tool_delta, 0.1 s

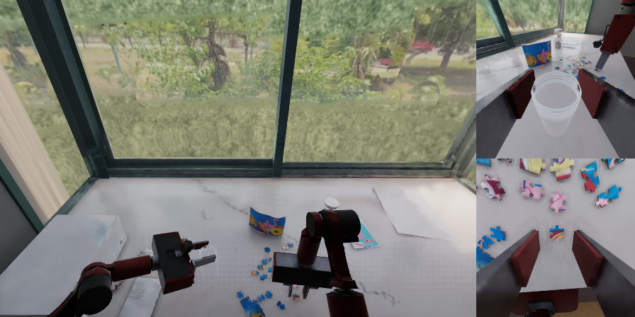R 175 687 364, 0 100 1, 99 0 -12, 37. L -92 597 434, 84 30 45, 47 0 -88, 49. Base. Camera 723, 0 52 85, 100 0 0

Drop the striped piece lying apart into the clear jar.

R501501502500500500499 L502500500500499500490
